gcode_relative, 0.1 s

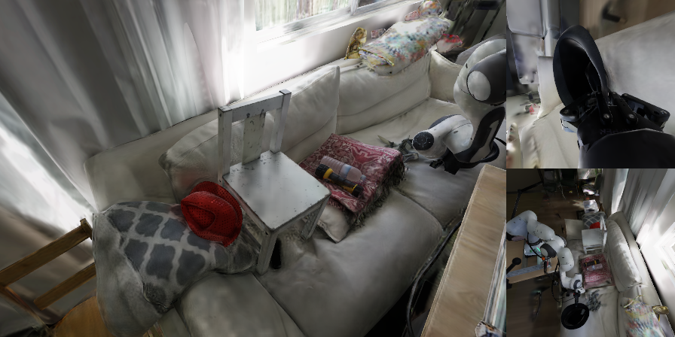R 235 -629 57, -28 -75 -60, 9 60 -80, 11. Camera 273 534 843, 53 -50 -69, -73 -68 -7

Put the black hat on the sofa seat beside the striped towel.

G91 G1 X-0.5 Y0.3 Z-0.4 A0.0 B0.0 C0.0 S52.0
